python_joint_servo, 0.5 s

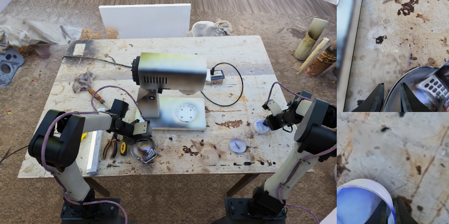R joints -30 116 70 -33 -22 -51, 372 -451 21, 34 24 -91, 42 -91 -8, 6. L joints -16 105 50 -19 47 71, 283 102 53, -2 -75 -66, -100 5 -3, 16. Camera -107 -3 856, 55 2 -84, 0 -100 -2
right.servo_j([-0.518, 2.031, 1.222, -0.570, -0.385, -0.899])
right.gripper.move(0.006)
left.servo_j([-0.280, 1.830, 0.869, -0.330, 0.812, 1.231])
left.gripper.move(0.016)

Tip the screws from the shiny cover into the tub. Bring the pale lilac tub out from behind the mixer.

right.servo_j([-0.530, 1.944, 1.307, -0.746, -0.388, -0.913])
right.gripper.move(0.000)
left.servo_j([-0.292, 1.725, 0.886, -0.454, 0.791, 1.234])
left.gripper.move(0.000)
